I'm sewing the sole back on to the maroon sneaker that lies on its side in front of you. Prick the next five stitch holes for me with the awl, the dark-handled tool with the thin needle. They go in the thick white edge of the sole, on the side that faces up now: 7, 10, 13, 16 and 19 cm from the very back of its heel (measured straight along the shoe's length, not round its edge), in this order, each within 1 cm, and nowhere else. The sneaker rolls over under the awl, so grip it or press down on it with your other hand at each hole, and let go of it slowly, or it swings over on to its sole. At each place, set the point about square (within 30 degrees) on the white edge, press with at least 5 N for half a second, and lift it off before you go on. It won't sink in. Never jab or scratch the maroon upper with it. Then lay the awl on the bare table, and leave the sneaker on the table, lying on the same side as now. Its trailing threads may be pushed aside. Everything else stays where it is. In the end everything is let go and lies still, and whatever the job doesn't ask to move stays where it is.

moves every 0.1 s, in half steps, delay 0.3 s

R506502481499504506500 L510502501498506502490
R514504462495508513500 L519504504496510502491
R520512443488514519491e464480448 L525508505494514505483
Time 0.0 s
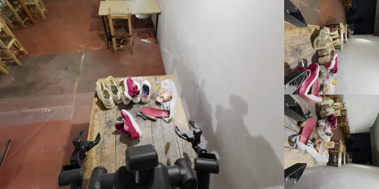C555 R567766378464525590593501537108e576785247 L407768364519527595598498481108e414781231

R523516435482516520491e470474445 L531510507494516505487e456478501
R523518449483512512493 L523508504496512502492e464478498
R515520454481512510492 L526512503494514505487
R506526449473512513495e520480482 L539514506491520507490
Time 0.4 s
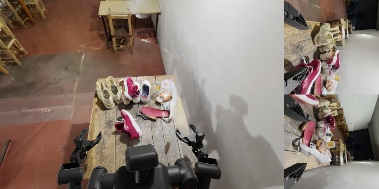C555 R568767370466526590594513531105e571783241 L411769365525529592596499474096e410780232

R507530451469510509492e551472486 L547514509491526507483
R508530461468508505494 L545510511493526507488
R502532468468508503491 L543512509491524507482
R495536468466506502493e595408465 L545512509491524507487
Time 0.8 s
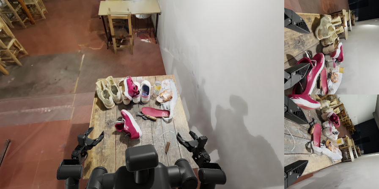C555 R568772360469538587594528521096e572779236 L418771365535535587592501462081e401775234

R485542469462504500491e606390474 L545512509493524507482e442466539
R478550468458502501494 L545512509493524507488e444462542
R475548475458502501491 L543514507491524509483
R473548477458502499494 L545512507491526507488
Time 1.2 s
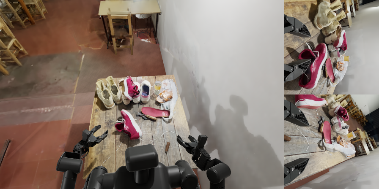C555 R568777354473556579594534508087e588766233 L427773367548542577584503446062e390771241

R470548479459502496491 L545512509491526507483
R470546483459502494494 L545512511491524507488
R468544485459502494491 L545512509493524507482
R468542487461502494494e559462616 L543512509493524509487
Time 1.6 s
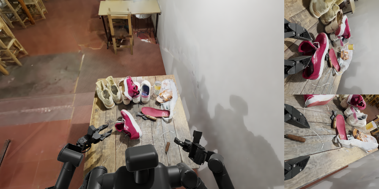C555 R564786349476576561594534494078e609747240 L436776369559549565573503432044e380763251

R468542487461504492491e546466624 L545512509491524509482
R467540492463504492494 L545510511491524509488
R467540494463502492491 L550516519495520507485
R471536495465504492494 L553518522496516504490
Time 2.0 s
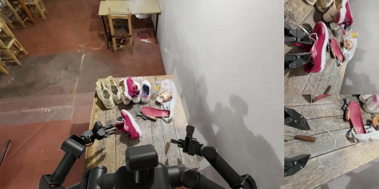C555 R558794347481591537595527482069e623736261 L446779370566556551560502420025e373755264

R484524500479502494500 L540512516498510502495
R484522500481502494494 L534506514498506500492
R482522498477504494495 L532510513498504502494
R484522500479502492500 L532508513498506500500
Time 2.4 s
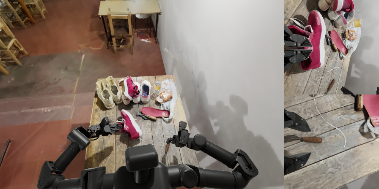C555 R552801346487598515595517473061e627728286 L455782373569560539549501413007e371751278

R492516499485502494500 L523504510
R492514499487502495500 L515504508
R490514499487502495500 L511504507
R490514501489502495500 L509504507
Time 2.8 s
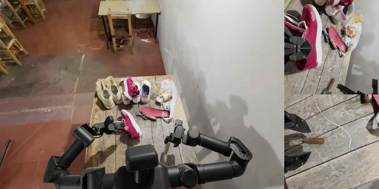C555 R549805346491600502595509469056e625723301 L461784375570561536546500411000e374755285

R492512501490502497500 L509504505
R494512499490502497500 L509504505
R494512501492502497500 L509504505
R492512499492500497500 L509504505
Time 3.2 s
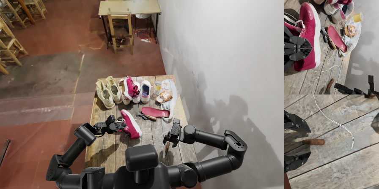C555 R547807346493600493594504467056e622720310 L464785376570561536546499411000e375757287

R496508498494500497500 L504502504
hold
hold
hold
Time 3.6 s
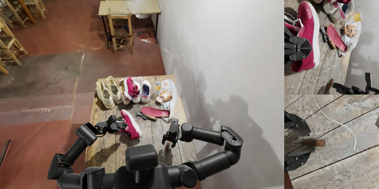C555 R545809346495599488594501466056e619718316 L465786377570561536546499411000e376758289

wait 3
R502512500
R502526498
R502532496
R504530496
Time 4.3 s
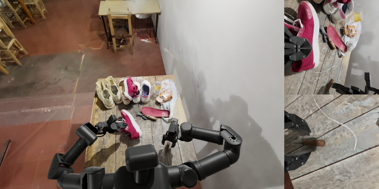C555 R545810346495599487594500466056e618718317 L465786377570561536546499411000e376758289

R504528498
R502524498
R500514498
R500512498
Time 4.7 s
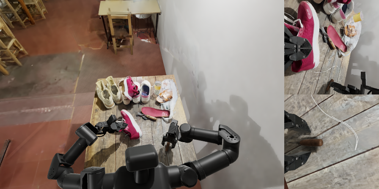C555 R546815345495599487594500466056e618719318 L465786377570561536546499411000e376758289

R500512500
R502512498
R502512500500498500491e502512496
R500512500500498500491e502514498
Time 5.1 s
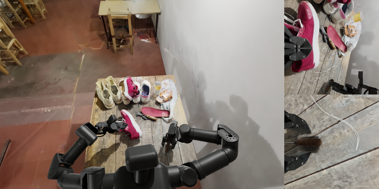C555 R546818345495599487594500466056e617720319 L465786377570561536546499411000e376758289

R500510498500500502486
R500508498500500502490
R500502500500500500460
R500500502500500500460
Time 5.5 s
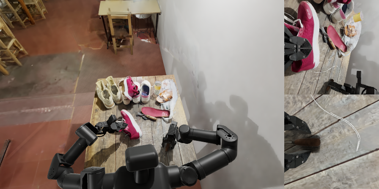C555 R546821345496599487594500467048e617721319 L465786377570561536546499411000e376758289

R500500502500500500469
R500500500500500500478
R500500500500500500478
R500500500502500500478
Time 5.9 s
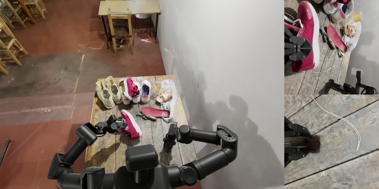C555 R546821345496599487594500466024e617722319 L465786377570561536546499411000e376758289

hold
hold
hold
hold
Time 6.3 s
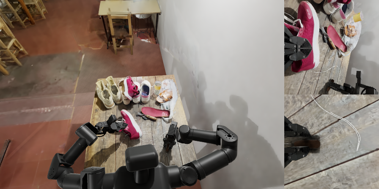C555 R546821345496599487594500467024e617722319 L465786377570561536546499411000e376758289

R500490500 L511510507
R500478500 L520522514
R491452507509494507490 L521522512
R481432514517486512490 L517518508
R482432516521486512490 L513512509
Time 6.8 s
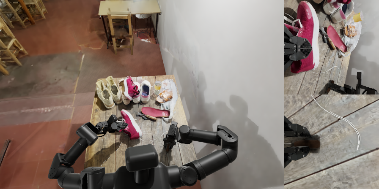C555 R546820344496599487594499466024e618722318 L466787379570561536546500411000e377759290

R476434519523486512490 L513512509500502500500
R468434522524484514490 L511514509
R470442521521486512490 L511512505
R467448526521486512490 L506514501
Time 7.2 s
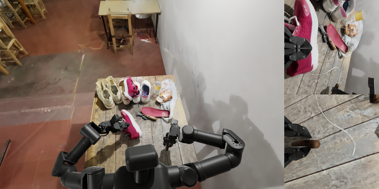C555 R543809346490599497596509474024e621721311 L469791381570562536546499411000e380762292

R457448529524484514490 L500514500
R465456526519486512490 L498514498
R463458526521486512490 L496514496
R453454531526484513490 L493516495
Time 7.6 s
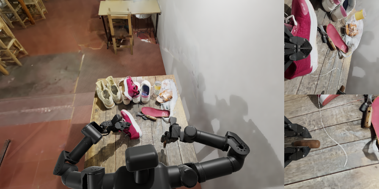C555 R537798351481598510597521487024e623720307 L471793382570561536545500411000e381763293

R462464522519486510490 L493512495
R464464522519484510490 L495512494
R455458529526480515490 L496510496
R468468520519488510490 L496508496
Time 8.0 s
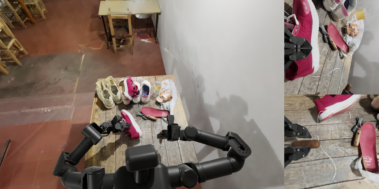C555 R529790356471593522595530500024e623719307 L470795381571561536545500411000e380763292

R470468519519488510490 L496508496
R457458527526482515490 L494510497
R455454529530478517490 L494510497
R457456527530478517490 L496510496
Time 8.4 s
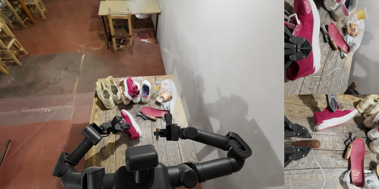C555 R521783360460586531592537515024e623718307 L470796381571561536545500411000e380763291

R458460525530480517490 L496510496
R458462523530480517490 L496510496
R458470521528480517490 L496510496
R458478523528480515490 L496508496
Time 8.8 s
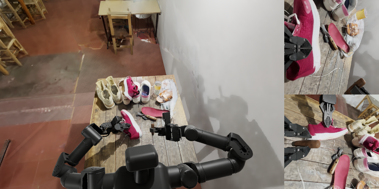C555 R512775367445573541583542537024e623718306 L470796381571561536545500411000e380763290

R460488518528480515490 L496508496
R460494516528480517490 L496510496
R461504514526480517490 L496510496
R463508514524480516490 L496510496
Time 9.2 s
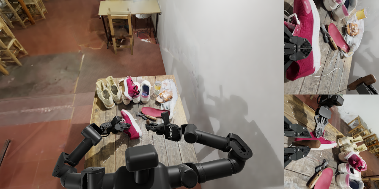C555 R503768372430555546570541558024e623720305 L470796381571561536545500411000e380763290

R467512510524480516490 L496508496
R469512509526480515490 L496508496
R475518507526480515490 L496510496
R477518507524480516490 L496510496
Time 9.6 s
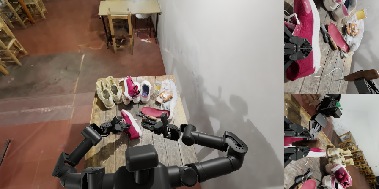C555 R495766376418535544555534576024e622722309 L470796381571561536545500411000e380763290

R486518504513488509490 L496510496
R488514503513490507490 L496508496
R486504504519486510490 L496508496
R489510505517486510490 L496510496
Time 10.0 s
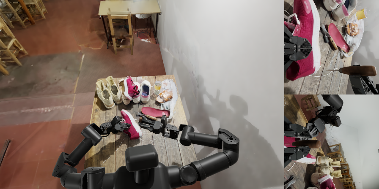C555 R490768377409518537541524588024e619725316 L470796381571561536545500411000e380763290

R489510505519486512490 L496510496
R488508503524482514490 L496508496
R490510501515488508490 L496508496
R492508505504496504490 L496510496
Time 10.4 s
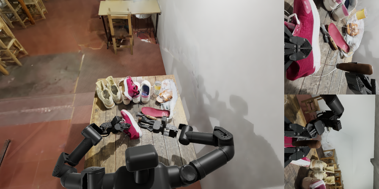C555 R488768378405507530531514594024e616728321 L470796381571561536545500411000e380763290

R492498503 L496510496
R494498503 L496508496
R496496500 L496508496
R498496500 L496510496
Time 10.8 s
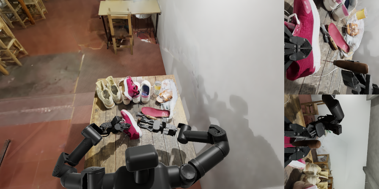C555 R486770378403499524524508597024e612731326 L470796381571561536545500411000e380763290

R498496500 L496510496
R498496502 L496508496
R498496500 L496508496
L496510498
L496510498
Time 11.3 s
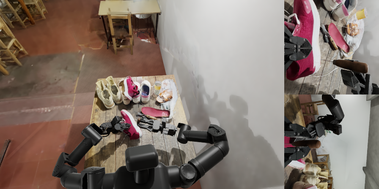C555 R486770379403499524523508597024e611732327 L470796381571561536545500411000e380763290

L496510496
R498508504 L496510496
R499518510 L496508498
R497524510 L496508498
R497524506 L496510496
R496514502 L496510496
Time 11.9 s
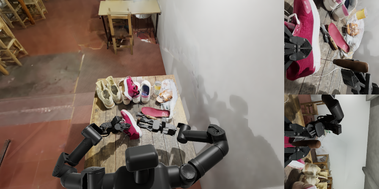C555 R486771379403499523523507597024e611732327 L470796381571561536545500410000e380763290

R500514500 L496508496
R504514498 L496508498
R504516498 L496510498
R504514498 L496510496
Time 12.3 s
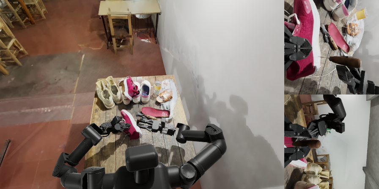C555 R485774380403499523523508597024e609734329 L470796381571561536545500410000e380763290

R504516498 L496510496
R504516498 L496508498
R504516498 L496508498
R502516498 L496508496
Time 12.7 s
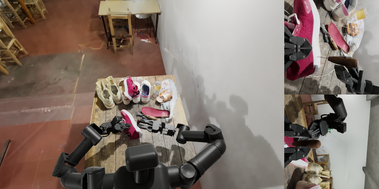C555 R486776380403498524523507597024e609735329 L470796381571561536545500410000e380763290

R502516498 L496508498
R502514498 L496508498
R502514498 L496508498
R502514498 L496508498
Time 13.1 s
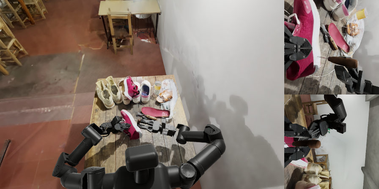C555 R486776380403497523523507597024e608735329 L470796381571561536545500410000e380763290

R502514498 L496508498
R502514498 L496508498
R502514498 L496508498
R502514498 L496508498
R502514498 L496508498
R504518498 L496508498
R504520498 L496508498
R504520498 L496508498
R504520498 L496508498
R504520498 L496508498
R504520498 L496508498
R504520498 L496508498
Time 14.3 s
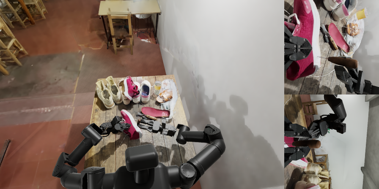C555 R486776380403497523523507597024e608735330 L470796381571561536545500410000e380763290

R504520498 L496508498
R504520498 L496508498
R504520498 L496508498
R504520498 L496508498
R504520498 L496508498
R500502500 L496508498
R496484504 L496508498
R492480515 L496508498
R489480525 L496508498
R481490528 L496508498
R477498527 L496508498
R480502520 L496508498
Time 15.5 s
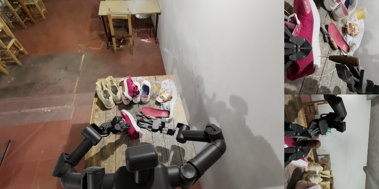C555 R485775382403499524524508597024e608734330 L470796381571561536545500410000e380763290

R491508509 L496508498
R498510500 L496508496
R502512498 L496508496
R500510498 L496508498
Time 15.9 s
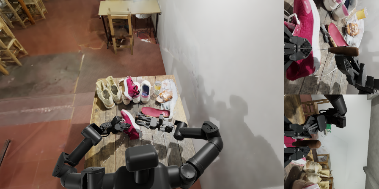C555 R482775387403499524523508597024e605734334 L470796381571561536545500410000e380763290

R502514498 L496508498
R504518498 L496508498
R504522496 L496508498
R504524496 L496508498
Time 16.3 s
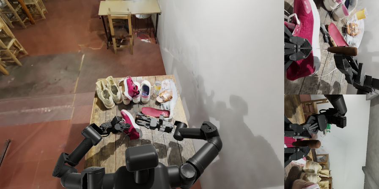C555 R482776387403498524523507597024e604736334 L470796381571561536545500410000e380763290

R504522498 L496508498
R502522498 L496508498
R502522498 L496508498
R502522498 L496508498
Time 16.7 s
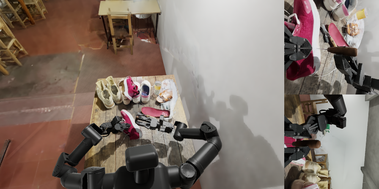C555 R482776386403496523523507597024e604736334 L470796381571561536545500410000e380763290

R502522498 L496508498
R502522498 L496508498
R502522498 L496508498
R502522498 L496508498
R502522498 L496508498
R502522498 L496508498
R500502500 L496508498
R496484504 L496508498
R494478517 L496508496
R491474527 L496508496
R483482532 L496508496
R479492528 L496508496
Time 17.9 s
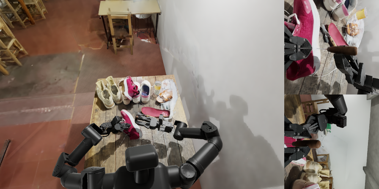C555 R482775387403499524523508597024e604735334 L470796381571561536545500410000e380764290

R482498522 L496508496
R493506509 L496508496
R500510500 L496508496
R502512498 L496508496
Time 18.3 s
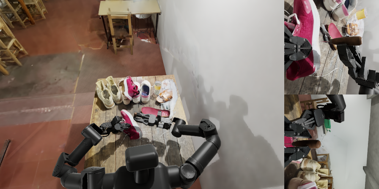C555 R479773393403499524523508597024e601734337 L470796381571560536545500410000e380764290

R500508498 L496508496
R502512498 L496508498
R504516496 L496508498
R504520496 L496508496
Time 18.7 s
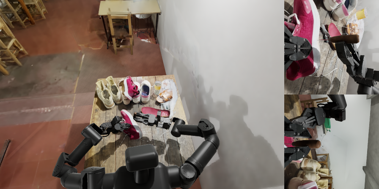C555 R478775393403498524523508597024e600735338 L470796381571560536545500410000e380764290

R504522496 L496508496
R502520496 L496508496
R502520498 L496508498
R502520498 L496508498
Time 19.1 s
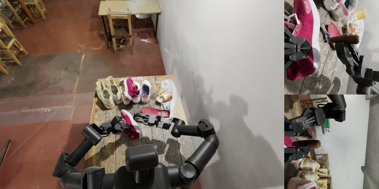C555 R479775393403497524523507597024e600736338 L470796381571561536545500411000e380764290

R502520498 L496508496
R502520496 L496508496
R502520496 L496508496
R502518498 L496508496
R502518498 L496508496
R502520496 L496508496
R502520496 L496508496
R500502500 L496508496
R498484504 L496508496
R492478515 L496508496
R489474525 L496508496
R481482530 L496508496
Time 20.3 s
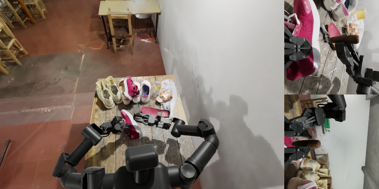C555 R478775393403498524523507597024e600736338 L470796381571560536545500411000e380764290

R479490528 L496508496
R480496522 L496508496
R491504509 L496508496
R498512500 L496508496
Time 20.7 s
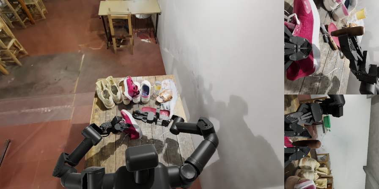C555 R476772398403499524524508597024e598734340 L470796381571560536545500411000e380764290

R502514498 L496508496
R502508498 L496508496
R502510496 L496508496
R502514496 L496508496
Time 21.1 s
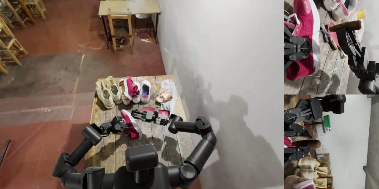C555 R474773400403499524524508597024e596735341 L470796381571560536545500411000e380764290

R504520496 L496508496
R503522494 L496508496
R504520496 L496508496
R502520496 L496508496
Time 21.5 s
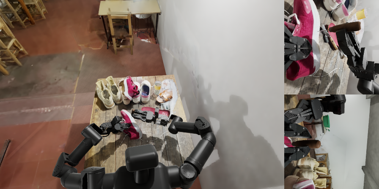C555 R475773400403497524523507597024e595736341 L470796381571560536545500411000e380764290

R502520496 L496508496
R502520496 L496508496
R502520496 L496508496
R502520496 L496508496
R502518496 L496508496
R502518496 L496508496
R502520496 L496508496
R502520496 L496508496
R500502500 L496508496
R498484504 L496508496
R492478515 L496508496
R486474524 L496508496
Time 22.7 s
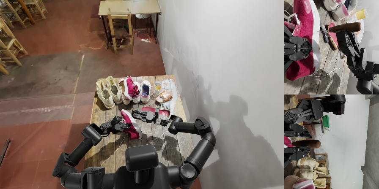C555 R475774400403497524523507597024e595736341 L470796381571560536545500411000e380764290

R477482529 L496508496
R477490527 L496508496
R480496520 L496508496
R491506509 L496508496
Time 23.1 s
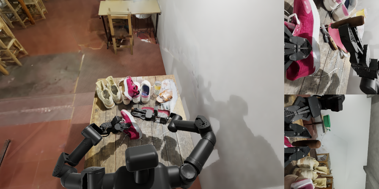C555 R473771403403499524524508597024e594734342 L470796381571560536545500411000e380764290

R498512500 L496508496
R502514498 L496508496
R500508496 L496508496
R500510496 L496508496
